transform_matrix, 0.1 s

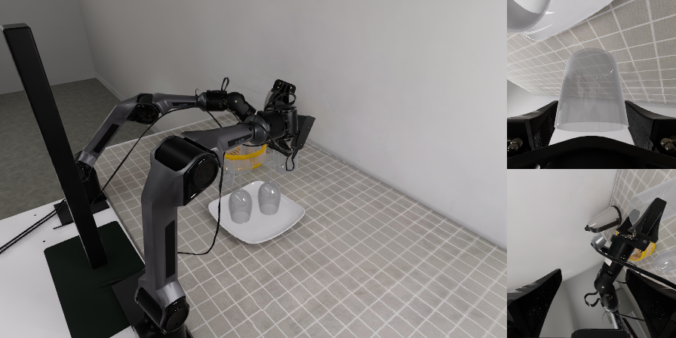R 458 -63 327, 55 80 -26, -43 0 -90, 99. L 544 -29 155, 50 -55 -67, 50 81 -30, 80. Camera -98 -715 684, 50 67 -54, 80 -60 1
right matrix: 0.718 -0.432 0.545 0.458 -0.603 0.004 0.798 -0.063 -0.347 -0.902 -0.257 0.327; gripper: 0.099
left matrix: -0.706 0.502 0.499 0.544 0.186 0.811 -0.554 -0.029 -0.683 -0.298 -0.667 0.155; gripper: 0.080

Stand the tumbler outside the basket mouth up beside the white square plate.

right matrix: 0.780 -0.354 0.516 0.462 -0.577 -0.087 0.812 -0.046 -0.243 -0.931 -0.272 0.322; gripper: 0.100
left matrix: -0.603 0.595 0.531 0.555 0.363 0.797 -0.482 -0.028 -0.710 -0.097 -0.697 0.125; gripper: 0.074
